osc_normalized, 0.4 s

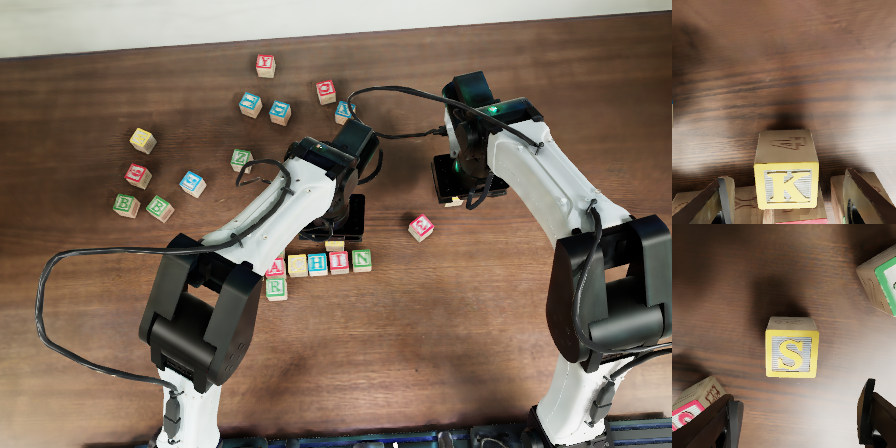R 392 -174 70, 9 1 -100, 9 -100 0, 59. L 340 35 44, 0 0 -100, -8 -100 0, 53. Camera 47 15 902, 34 2 -94, -5 -100 -4

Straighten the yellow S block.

[0.000, 0.000, 0.000, 0.000, 0.000, 0.000, -0.17, 0.008, -0.008, -0.056, 0.000, 0.000, 0.000, -0.04]
